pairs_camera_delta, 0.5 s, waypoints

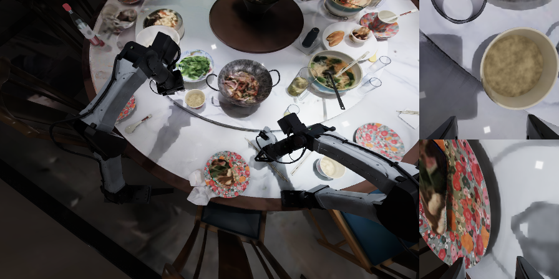R 219 80 644, -62 45 65, 68 -11 72, 33. L -135 -212 629, 19 3 98, 96 -23 -18, 45. Camera 718, -3 -31 -95

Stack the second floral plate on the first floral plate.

R: position x=-15 y=+23 z=+9 rotation rx=-8.5 ry=-8.4 rz=+6.6 grip=+1 | L: position x=-7 y=+1 z=-20 rotation rx=+0.8 ry=+0.3 rz=+0.1 grip=+1
